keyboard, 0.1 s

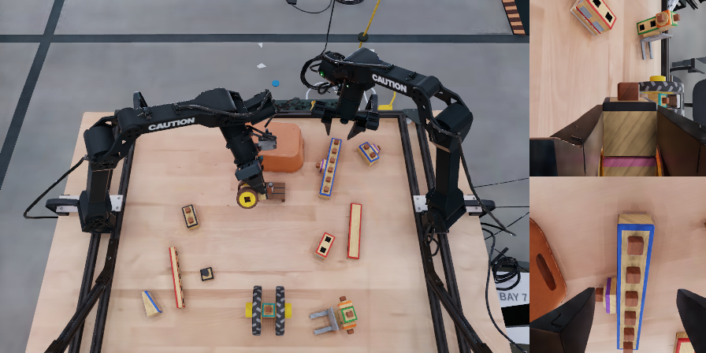R 203 924 542, -7 97 -25, 97 1 -25, 53. L -18 826 339, 41 64 -65, 2 -72 -70, 31. Camera 1021, -1 91 41, 100 1 0

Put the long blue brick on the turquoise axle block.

R> f2 w1 L> r1 w3 k1 x31
